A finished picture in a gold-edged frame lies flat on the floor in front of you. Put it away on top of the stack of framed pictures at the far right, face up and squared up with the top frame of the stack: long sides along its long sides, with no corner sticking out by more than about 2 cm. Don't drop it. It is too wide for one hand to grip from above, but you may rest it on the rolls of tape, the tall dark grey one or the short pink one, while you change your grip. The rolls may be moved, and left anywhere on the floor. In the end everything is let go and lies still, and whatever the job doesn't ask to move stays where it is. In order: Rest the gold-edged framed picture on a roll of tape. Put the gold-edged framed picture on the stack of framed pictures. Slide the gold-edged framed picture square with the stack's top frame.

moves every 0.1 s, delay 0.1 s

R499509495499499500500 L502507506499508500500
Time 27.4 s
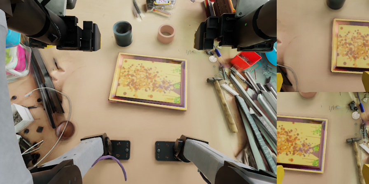C570 R553573313500589545600501497093 L459572315503589545600500493093

R497517491498497500500 L503513511498516500500
R495524486498496500500 L506520517498523500500
R495520485500495499500 L507522520498527500500
R494517485502495499500 L508521521500530499500
R494517487503494499500 L509518522501531499500
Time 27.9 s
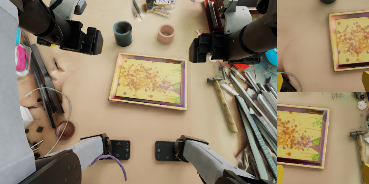C570 R552582309499592539600502499093 L459578318510592539597501475093

R494519487502494499500 L509519521501531499500
R494520488502494500500 L510519521501531499500
R494519489502493500500 L510519520501531499500
R493520489502493500500 L510517520501531499500
R493520488501494500500 L510516520502531499500
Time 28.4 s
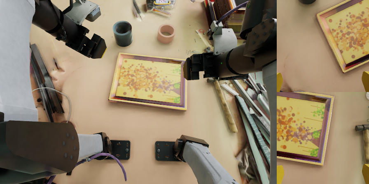C570 R550594302498593536600500505093 L461589326522594527580499440093

R493520488501494500500 L510514521502531499500
R493520488501494501500 L511513520503532499500
R493521488501493501500 L512513519502532499500
R492521488501493501500 L513515517501532499500
R492522489501493501500 L516517515501532499500
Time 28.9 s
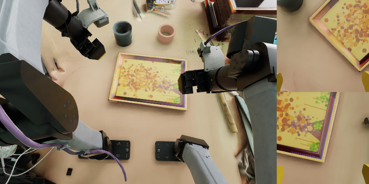C570 R548604296496595532599500511093 L461598334527595518556500417093

R492522489501494500500 L517518513500532499500
R492522489501494501500 L517519512499531499500
R493522489501494501500 L516520512499531500500
R493522490502494500500 L516522509498531500500
R492523490502494501500 L515523507497531501500
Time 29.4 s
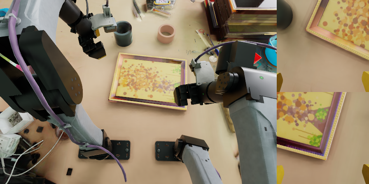C570 R547615290495595529599500516093 L465607341529595509524502403093

R492524491501494501500 L514524507497531503500
R492524493501493501500 L513526505497531503500
R492525494501493501500 L513529503496531504500
R492525496502494501500 L512533504497530504500
R492523498503494501500 L510534506497529503500
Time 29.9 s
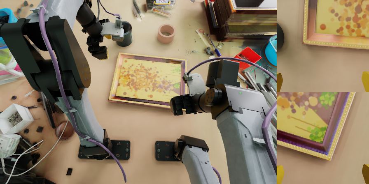C570 R545625286494596527598500520093 L469617346526597500492502400093

R493515500504495501500 L508525504498522502500
R495510502504496501500 L506522505499517501500
R495507503504496501500 L505519503500513500500
R495507502503497502500 L506520502499511500500
R494507501502497502500 L506522499498509500500
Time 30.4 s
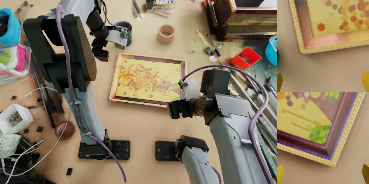C570 R545632285494596528597499523093 L470627349522597495471502404093

R494505501502497502500 L507523496496508499500
R494504500502497502500 L507521494495507499500
R494504500501497502500 L506519494495506499500
R494504499501497502500 L506519493495506499500
R494504499501497502500 L507518492494506499500
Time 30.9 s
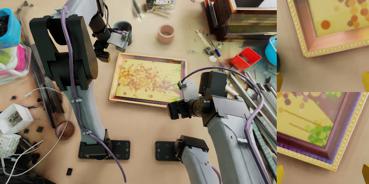C570 R544634286494596529597499523093 L471631351521598496465504406093

R494504499501497502500 L507519491494506499500
R494503499501497502500 L507516491494505499500
R494501499501497502500 L506513490494504499500
R495501499501497502500 L505510490494503499500
R495501499500498502500 L505510489494503499500
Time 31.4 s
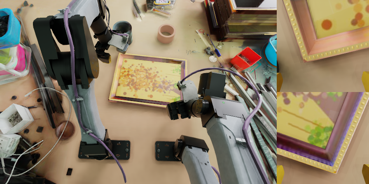C570 R544635286494596529597499524093 L471634352521598496462504408093

R494501499500498502500 L505510489494503499500
R494501498500498502500 L505510489494503499500
R495501498500498502500 L505509489493502499500
R495501498 L505509488493502499500
R495501498 L505509488493502499500
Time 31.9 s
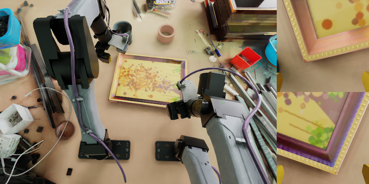C570 R544635286494595529597498525093 L471634352521598496462504408093

R495501498 L505508488493502499500
R495501498 L505508488493502499500
R495501498 L505508488493502499500
R496500498 L505508488493502499500
R497500499 L506509488493502499500
R498499499 L505508489494502499500
L504504489495502499500
L503502490495501499500
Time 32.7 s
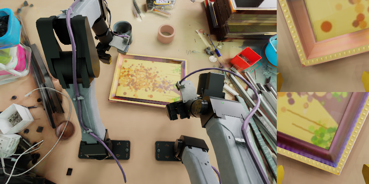C570 R543635286493595529597500525093 L472636352521598494461503408093

L502502490495501499500
L502501490496501499500
L502501491496501499500
L502501491496501499500
L502501491496501499500
L502501491496501499500
L502501491496501499500
L502501491496501499500
L502501491496501499500
L502501491496500500500
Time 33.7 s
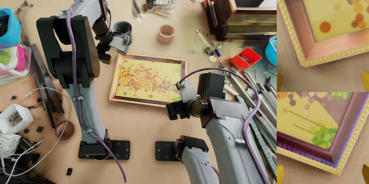C570 R543635286492595530597500526093 L472636351521598494460503408093

L502501492496500500500
L502500494497500500500
L502500495
L501500496
L501500496
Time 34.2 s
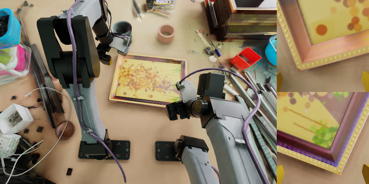C570 R543635285492595529597500526093 L472636350521597492460501408093

L501500496
L501500496
L501499496
L501500496
L501500497
L501500497
L501500497
L500500497
R500507499 L501506498
R500513497 L501512499
R500519498 L501519500
R501520503 L501523502
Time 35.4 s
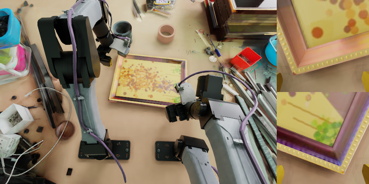C570 R542638283492596526597501526093 L472638348521597489460498409093

R501512509504500500500 L502517505
R500505513504500500500 L503510507504500500500
R498499516505500499500 L505504505504500500500
R496499515504500500500 L507502503504499500500
R495499515503502500500 L508502501503499500500
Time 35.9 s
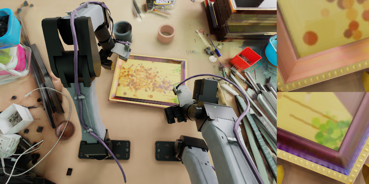C570 R541642284491596528596501528093 L473643347521597487459497409093

R496499515503503499500 L510502499
R500496515505503500484 L512501498499500498484
R502492516508502503484 L513501496496500497484
R504491519510499504491 L509500490494498495491
R503491522512496505500 L507500485491495493500
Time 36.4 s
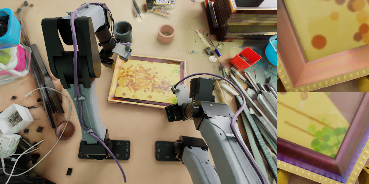C570 R541643285492596527596500527078 L473643348520598491458500409078

R506491527515493504500 L504500479490492490500
R509491531518491503500 L501499475488489487500
R511491536521488504500 L498499469487485483500
R512492539523486505500 L495499463485482481500
R510492538522485506500 L495498463486483482500
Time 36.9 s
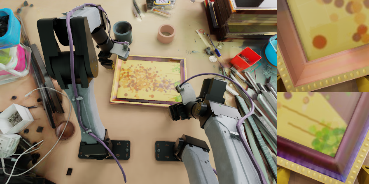C570 R545642289485592536594502533078 L472643345533594489467501405078

R507490537522486505500 L498498467488485484500
R504490534520486505500 L499498471489487487500
R500500500500500500500 L500500500500500500500
R500500500500500500500 L500500500500500500500
R498500494497502498500
